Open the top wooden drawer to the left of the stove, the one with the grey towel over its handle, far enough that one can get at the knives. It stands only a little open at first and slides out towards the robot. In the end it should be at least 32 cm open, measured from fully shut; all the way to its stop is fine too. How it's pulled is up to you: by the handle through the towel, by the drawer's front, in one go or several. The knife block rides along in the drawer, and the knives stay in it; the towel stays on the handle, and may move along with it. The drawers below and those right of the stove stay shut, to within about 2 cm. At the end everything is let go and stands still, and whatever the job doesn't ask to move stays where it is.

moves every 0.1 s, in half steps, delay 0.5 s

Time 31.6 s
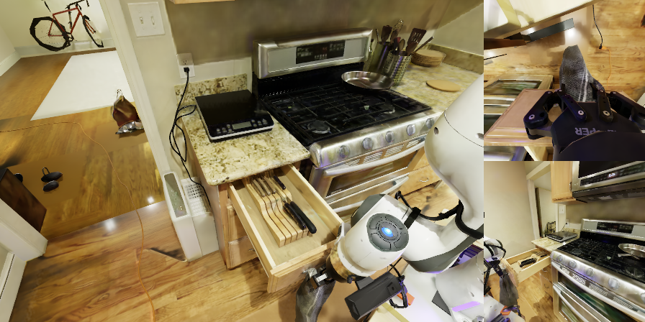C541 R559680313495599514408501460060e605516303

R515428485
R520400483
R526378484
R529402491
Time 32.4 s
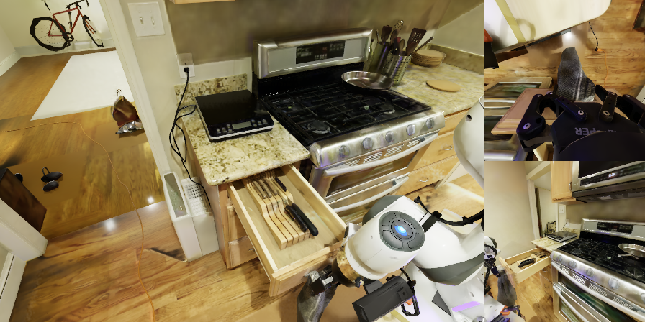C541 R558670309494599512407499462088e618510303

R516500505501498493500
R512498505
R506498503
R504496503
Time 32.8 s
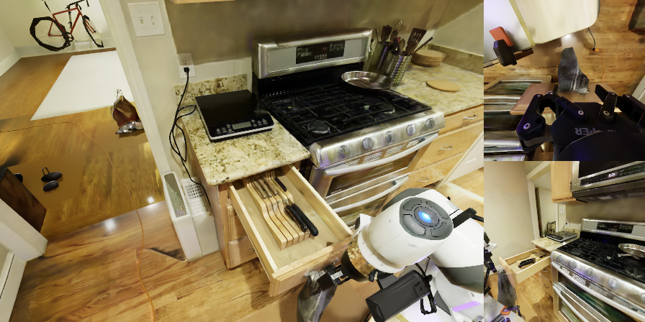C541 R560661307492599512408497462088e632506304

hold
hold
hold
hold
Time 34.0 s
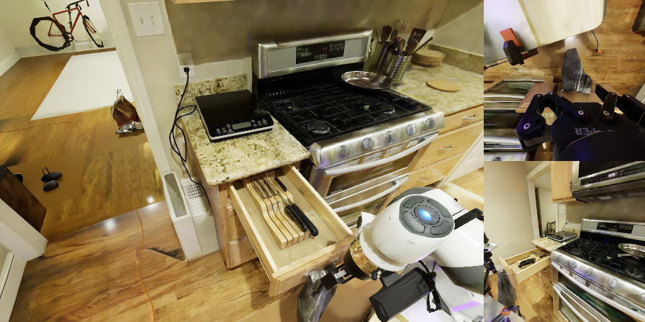C541 R562661308495599513408500461088e634506304

hold
hold
hold
hold
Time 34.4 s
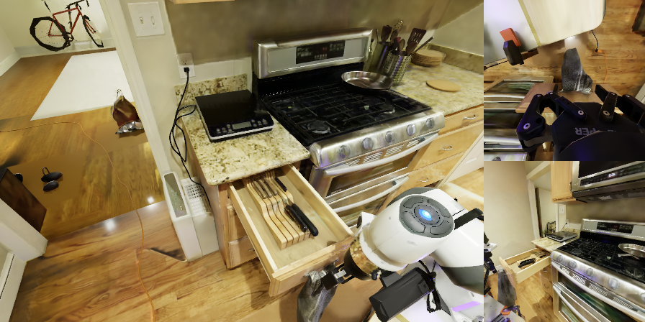C541 R562661308495599513408500461088e634506304

done
